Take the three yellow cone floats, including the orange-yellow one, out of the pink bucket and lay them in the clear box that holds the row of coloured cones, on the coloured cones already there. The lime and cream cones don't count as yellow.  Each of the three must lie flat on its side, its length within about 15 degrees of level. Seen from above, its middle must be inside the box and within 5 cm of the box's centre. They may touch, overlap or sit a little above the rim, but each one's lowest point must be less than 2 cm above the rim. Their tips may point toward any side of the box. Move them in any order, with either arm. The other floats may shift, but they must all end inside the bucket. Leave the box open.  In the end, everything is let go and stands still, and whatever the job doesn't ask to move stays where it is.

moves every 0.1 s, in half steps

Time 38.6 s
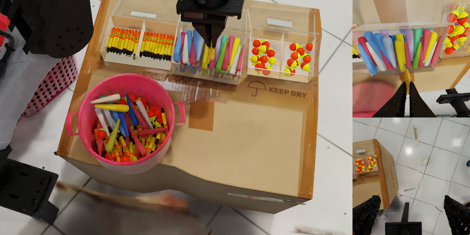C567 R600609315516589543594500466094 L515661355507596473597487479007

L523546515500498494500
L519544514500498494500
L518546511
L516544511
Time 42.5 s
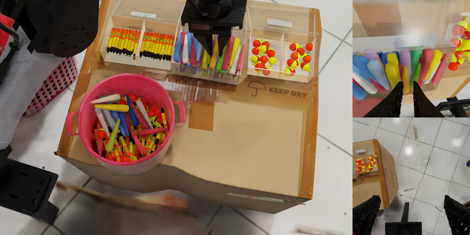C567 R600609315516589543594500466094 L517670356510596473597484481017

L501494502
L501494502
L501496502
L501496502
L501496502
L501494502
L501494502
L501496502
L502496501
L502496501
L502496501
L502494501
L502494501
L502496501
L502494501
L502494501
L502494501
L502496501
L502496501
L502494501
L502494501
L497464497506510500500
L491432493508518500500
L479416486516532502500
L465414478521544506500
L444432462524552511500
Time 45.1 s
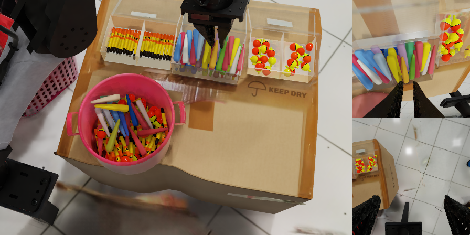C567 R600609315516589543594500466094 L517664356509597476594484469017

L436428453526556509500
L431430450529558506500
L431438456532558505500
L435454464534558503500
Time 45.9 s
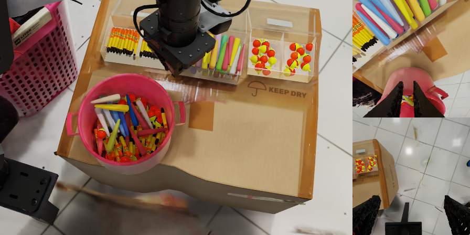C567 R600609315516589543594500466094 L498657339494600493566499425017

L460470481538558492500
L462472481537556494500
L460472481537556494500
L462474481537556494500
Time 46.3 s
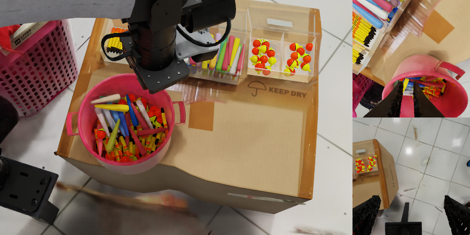C567 R600609315516589543594500466094 L490656333494600505544507410017

L460474481537556494500
L460478481537556494500
L462480481537556494500
L462492486537556494500
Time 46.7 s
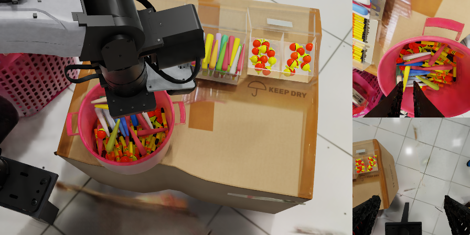C567 R600609315516589543594500466094 L481656326497598517518517403017

L467498491535552493500
L481496501531538494500
L497498512525526492500
L507502519521518491500
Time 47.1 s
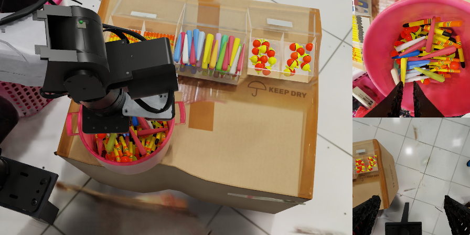C567 R600609315516589543594500466094 L476659323500597525500525403017

L507508521519516491500
L507504519517514490500
L510498517518512488500
L512494518516510488500
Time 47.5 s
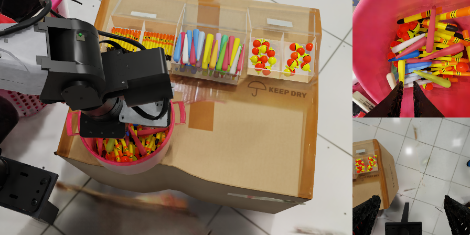C567 R600609315516589543594500466094 L474663324501596527495527404017

L510494515515508490500
L510496515515508490500
L508494515515508490500
L508488515513506491500
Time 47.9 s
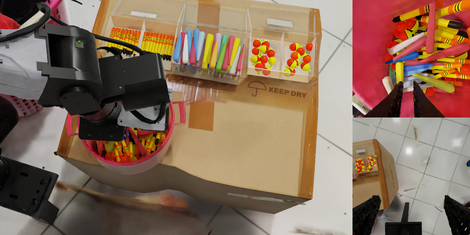C567 R600609315516589543594500466094 L474666324502596528493528404017

L510480515513506491500
L513478514513504489500
L513478514513504491500
L511478513513504491500
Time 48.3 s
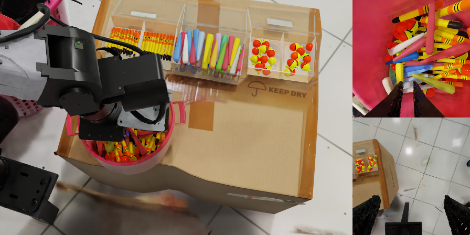C567 R600609315516589543594500466094 L474666324502596528492528404017

L511478513513504491500
L511478513513504491500
L511478513513504491500
L511478513513504491500
L511478513513502491500
L509482511510502492500
L506488508505502495500
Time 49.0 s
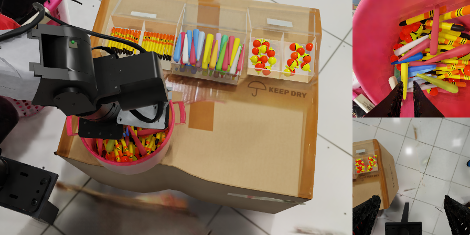C567 R600609315516589543594500467094 L475664325505595532492532406017

L505492505
L505492504
L505492504
L505492504
L505492504
L505492504
L505492504
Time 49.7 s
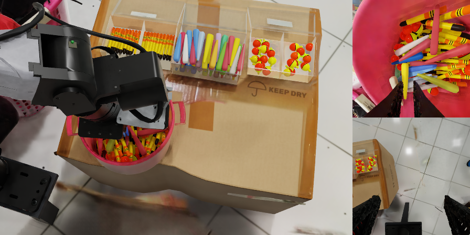C567 R600609315516589543594500467094 L475664325505595532492532406017

L505494504
L503496503
L504496501
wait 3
L505506504
L509514507502498499500
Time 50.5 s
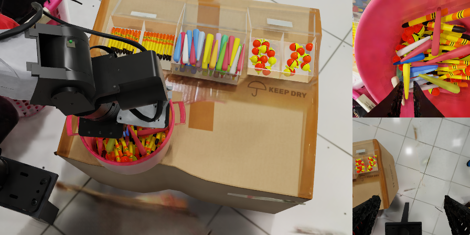C567 R600609315516589543594500467094 L476664326507594533492533406017

L511520507
L508528508
L499534512
L489538516498496506500
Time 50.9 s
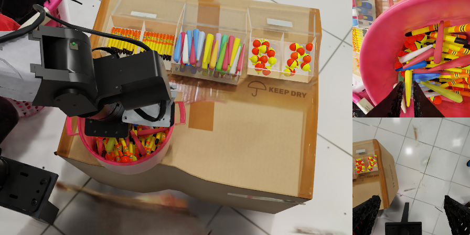C567 R600609315516589543594500467094 L478665327510593534493535407017

L485534517498498506500
L485530517498498506500
L491530510498500506500
L494532507498500506500
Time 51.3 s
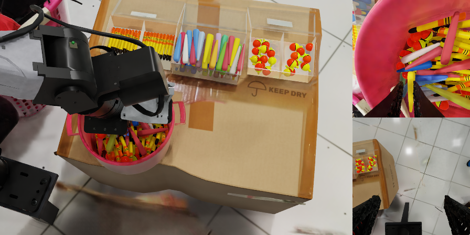C567 R600609315516589543594500467094 L477667329509593535493535407017

L496534505498498506500
L493532504496498507500
L491526502496498507500
L489522501496498505500
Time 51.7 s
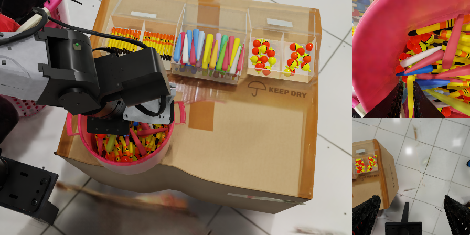C567 R600609315516589543594500467094 L478668329510593535493536407017

L490522499496498507500
L490522499496498507500
L488520499496498507500
L490520499496498507500
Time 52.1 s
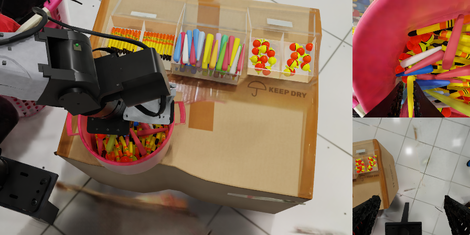C567 R600609315516589543594500467094 L478668329510593535493536407017

L490520499496498507500
L490520499496498507500
L490520499496498507500
L488520499496498507500
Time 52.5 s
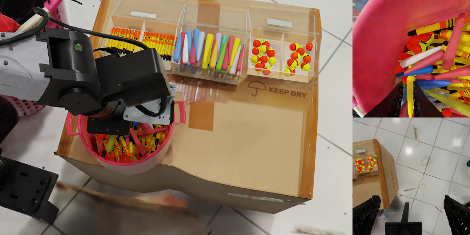C567 R600609315516589543594500467094 L477669329509593535493535407017

L490518499496498505500
L492512498
L496508499
L496508499
L494508498
L494508498
L494508498
L495508496
L495508496
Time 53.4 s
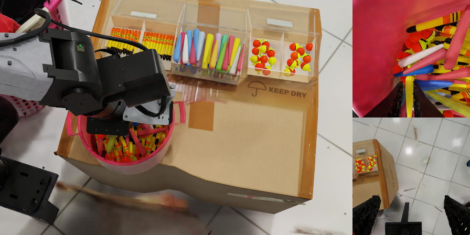C567 R600609315516589543594500467094 L477670330507594534493535407017

L497508497
L497506497
L497506497
L497506497
L497506497
L498510499
L498512499
L498510499498500501495
L499510498498500501495
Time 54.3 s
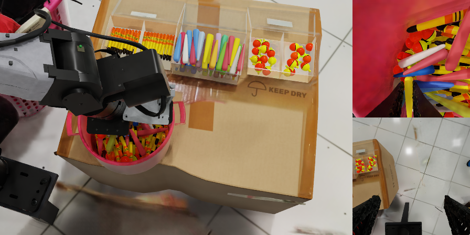C567 R600609315516589543594500467094 L477670330508594535494535407014

L497508497497500503494
L497508497497500503495
L497508497498500501495
L497508497498500501495
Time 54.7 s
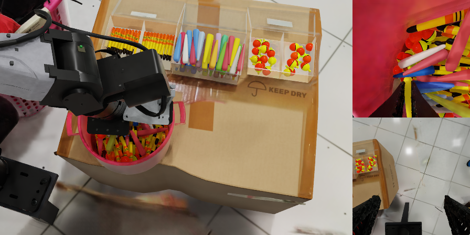C567 R600609315516589543594500467094 L477671330508594535494535407011

L497508497498500501495
L495500495498500501507
L496492491
L495476488
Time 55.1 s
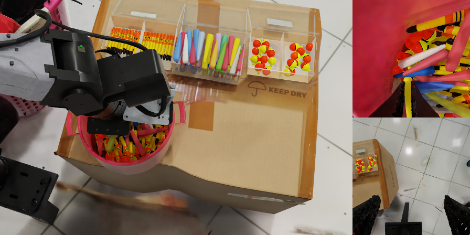C567 R600609315516589543594500467094 L477671330508594535494535407011

L494462484
L496436484499490498500
L496416484498480491500
L497402489498468485500
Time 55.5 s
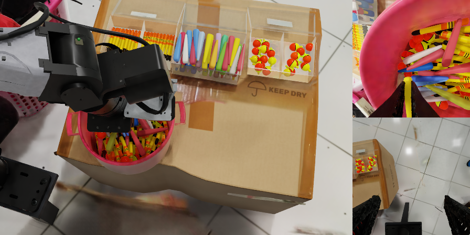C567 R600609315516589543594500467094 L478664329508593535498535406011

L488402491498460483500
L484430491498470491500
L480456490499480498500
L479474492499488502500
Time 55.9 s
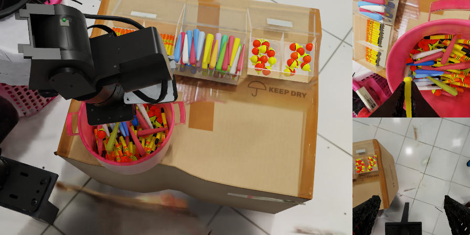C567 R600609315516589543594500467094 L478657329509593535512534407011

L483478493500492500500
L491476493
L493476494
L493476494
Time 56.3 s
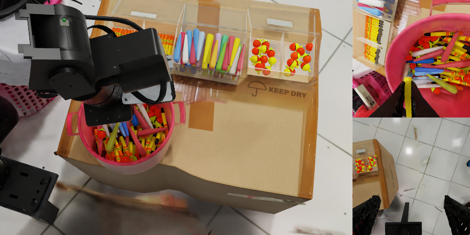C567 R600609315516589543594500467094 L477657329508594534513533407011

L493476496
L493476496
L493476496
L493476496
L495476496
L497476497
